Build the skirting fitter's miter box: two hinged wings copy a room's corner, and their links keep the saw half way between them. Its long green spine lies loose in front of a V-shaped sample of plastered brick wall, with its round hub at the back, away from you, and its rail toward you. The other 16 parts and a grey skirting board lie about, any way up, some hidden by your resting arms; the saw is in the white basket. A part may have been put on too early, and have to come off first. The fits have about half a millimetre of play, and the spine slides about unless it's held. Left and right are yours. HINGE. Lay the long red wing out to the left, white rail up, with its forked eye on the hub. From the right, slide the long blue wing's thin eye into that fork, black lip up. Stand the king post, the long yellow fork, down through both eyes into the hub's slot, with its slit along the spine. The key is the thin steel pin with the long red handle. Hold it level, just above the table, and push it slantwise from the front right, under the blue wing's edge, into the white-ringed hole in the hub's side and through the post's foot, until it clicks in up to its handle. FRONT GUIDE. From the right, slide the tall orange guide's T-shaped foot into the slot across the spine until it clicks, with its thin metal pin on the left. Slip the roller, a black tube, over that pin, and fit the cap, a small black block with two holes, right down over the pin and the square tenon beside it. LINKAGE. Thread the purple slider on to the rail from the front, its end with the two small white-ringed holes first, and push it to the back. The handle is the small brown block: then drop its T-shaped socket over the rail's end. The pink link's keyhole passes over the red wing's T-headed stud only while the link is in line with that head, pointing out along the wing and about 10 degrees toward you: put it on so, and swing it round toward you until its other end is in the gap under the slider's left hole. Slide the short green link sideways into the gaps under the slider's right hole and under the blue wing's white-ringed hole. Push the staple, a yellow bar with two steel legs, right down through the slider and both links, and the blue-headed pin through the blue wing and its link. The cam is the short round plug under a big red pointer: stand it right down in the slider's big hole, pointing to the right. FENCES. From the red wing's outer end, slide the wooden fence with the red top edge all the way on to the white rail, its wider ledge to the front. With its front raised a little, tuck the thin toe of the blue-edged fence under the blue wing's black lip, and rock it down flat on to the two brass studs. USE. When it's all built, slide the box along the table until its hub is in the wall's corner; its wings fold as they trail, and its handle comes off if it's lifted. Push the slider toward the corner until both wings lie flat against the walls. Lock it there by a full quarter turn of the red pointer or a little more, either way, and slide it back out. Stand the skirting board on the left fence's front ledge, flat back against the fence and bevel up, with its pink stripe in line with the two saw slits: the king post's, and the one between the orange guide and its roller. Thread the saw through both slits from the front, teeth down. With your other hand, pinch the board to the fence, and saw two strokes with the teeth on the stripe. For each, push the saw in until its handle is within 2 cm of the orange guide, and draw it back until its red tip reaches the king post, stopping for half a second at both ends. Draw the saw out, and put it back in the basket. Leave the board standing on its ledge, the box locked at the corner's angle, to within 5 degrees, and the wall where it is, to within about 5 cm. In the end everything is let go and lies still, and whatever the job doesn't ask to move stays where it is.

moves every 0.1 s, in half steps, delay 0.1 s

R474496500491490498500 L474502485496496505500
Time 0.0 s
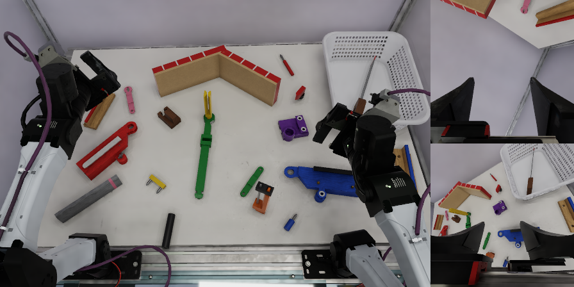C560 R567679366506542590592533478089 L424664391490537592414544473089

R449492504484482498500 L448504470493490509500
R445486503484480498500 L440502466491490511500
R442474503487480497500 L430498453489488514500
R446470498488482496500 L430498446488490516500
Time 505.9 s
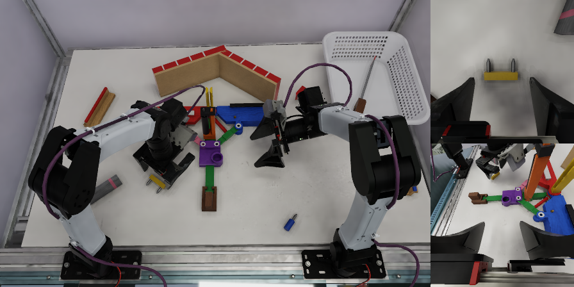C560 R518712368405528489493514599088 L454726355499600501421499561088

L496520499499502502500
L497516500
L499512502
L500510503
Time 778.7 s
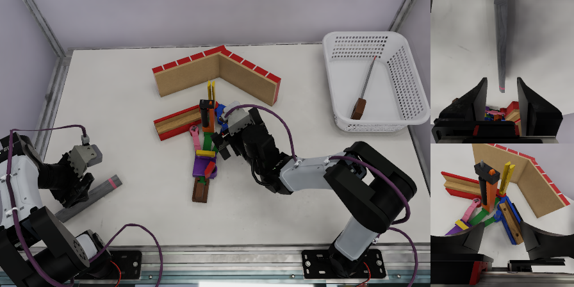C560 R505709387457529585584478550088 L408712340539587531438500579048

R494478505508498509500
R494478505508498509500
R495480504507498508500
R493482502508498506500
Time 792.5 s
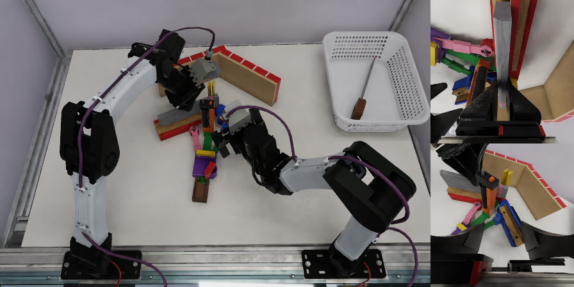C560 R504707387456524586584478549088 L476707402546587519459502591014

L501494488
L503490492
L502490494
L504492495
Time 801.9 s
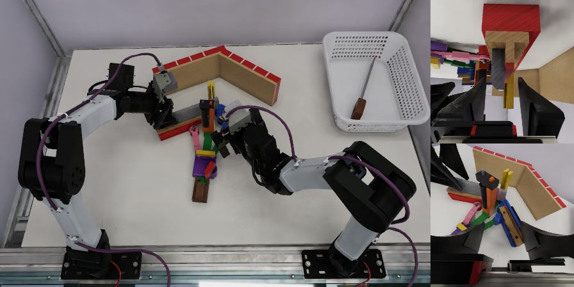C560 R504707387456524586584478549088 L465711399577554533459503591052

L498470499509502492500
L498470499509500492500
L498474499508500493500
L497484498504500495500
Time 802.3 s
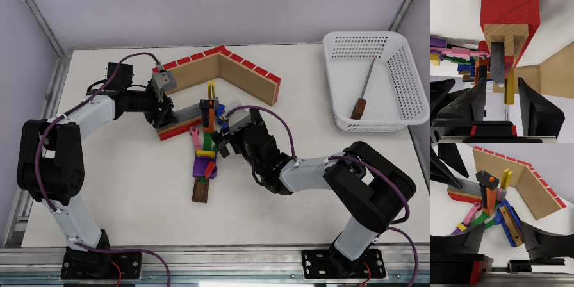C560 R504707387456524586584478549088 L465708399579552534460501592052

L500496497
L498508496
L498510496
L500508497
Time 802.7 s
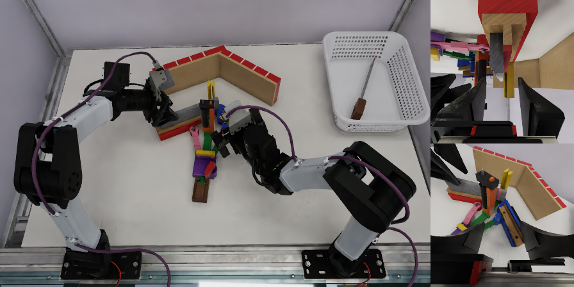C560 R504707387456524586584478549088 L465706399580549534461500592052

L498506499
L500506500
L500506500
L500506500
L500506500
L500506500
L505518506502498501500
L510530510504498501500
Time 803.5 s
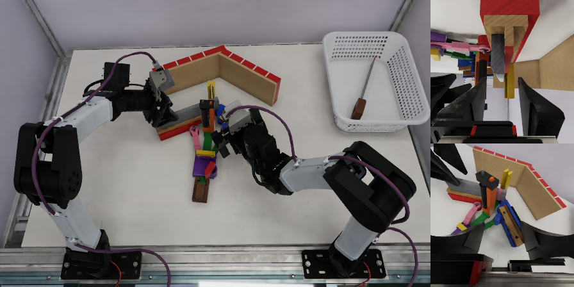C560 R504707387456524586584478549088 L465706399580549534460501592052

L510530513
L511534511
L513532510
L512532507500498503500
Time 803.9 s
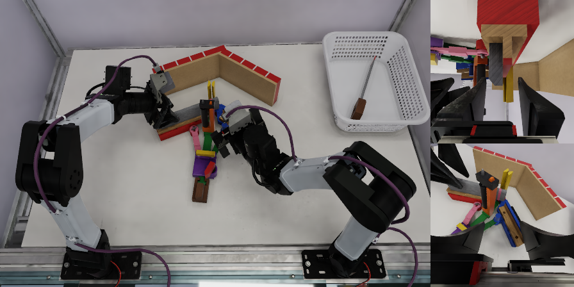C560 R504707387456524586584478549088 L466709400580548535459500591052

L511528506
L511526506
L510528503
L510528503
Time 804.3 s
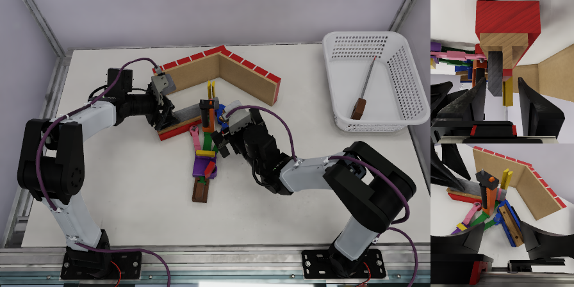C560 R504707387456524586584478549088 L466711400580548536459501591052

L510530500498500506500
L510528500
L509522502
L508518503
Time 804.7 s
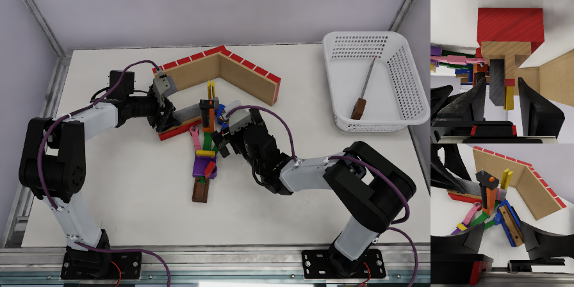C560 R504707387456524586584478549088 L467713400580549535459501591052

L506518502
L506516502
L508516503
L506516502
L506514502
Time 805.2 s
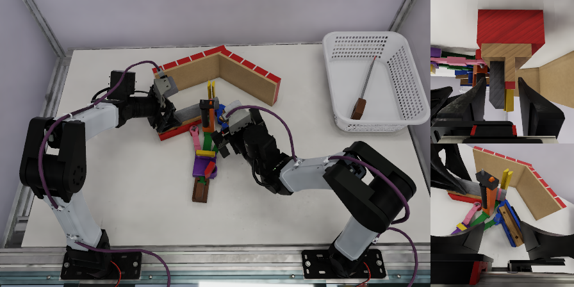C560 R504707387456524586584478549088 L467714400579549535459501591052

L503508502
hold
hold
L500500500500500500460
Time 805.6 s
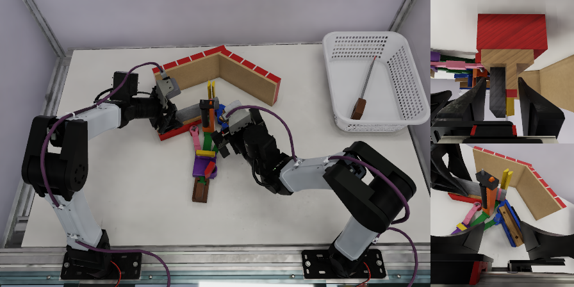C560 R504707387456524586584478549088 L467716400579551535459501591052

L500500500500500500460
L500500500500502500460
L500500500500500500479
L500500500500500500479
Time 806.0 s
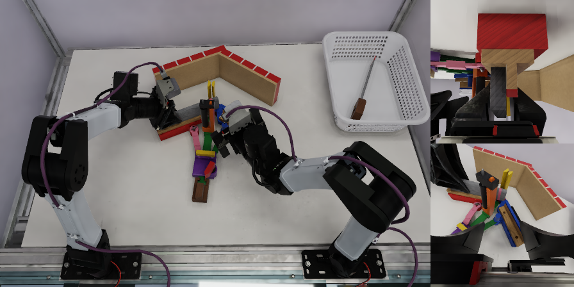C560 R504707387456524586584478549088 L468716400579550535459501591022

L500500500500500500479
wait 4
R499468502500500500460
R498434503500500500460
R518412526496506499468
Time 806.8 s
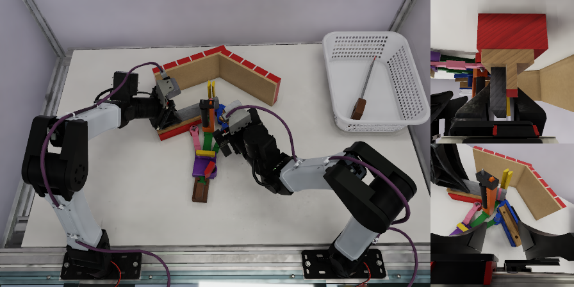C560 R504706387456525586584478549063 L468716400579550535459501591022

R536402548491514498494
R560444559482520494500
R578492560473524489500
R579526548467522487500
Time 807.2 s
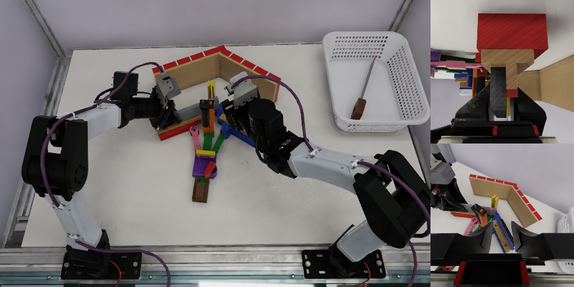C560 R508687396461520590588480543045 L468716400579550535459501591022

R577534542466522492500
R575528543469522494500
R574528545470522497500
R578534543470522497500
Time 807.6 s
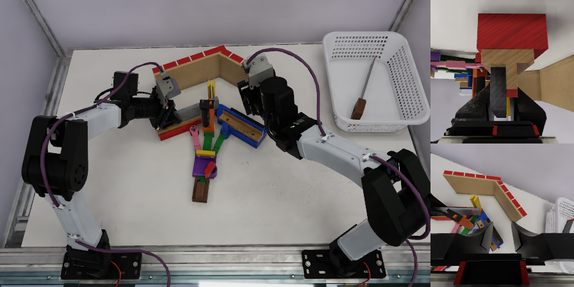C560 R521685404473530592593481533045 L468716400579550535459501591022

R581538540468522498500
R579540536468522498500
R581538532469524501500
R584536529470524502500
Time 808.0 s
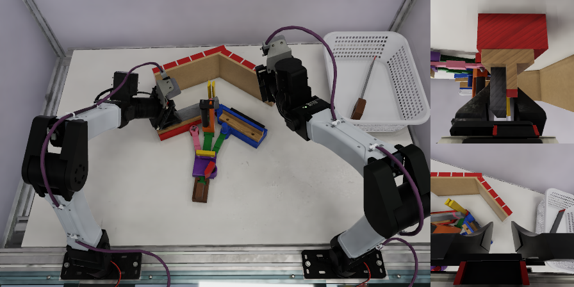C560 R534685411485539591596484523045 L468716400579550535459501591022

R584536525469524504500
R587536522469524504500
R587534519471524505500
R586536513471524505500
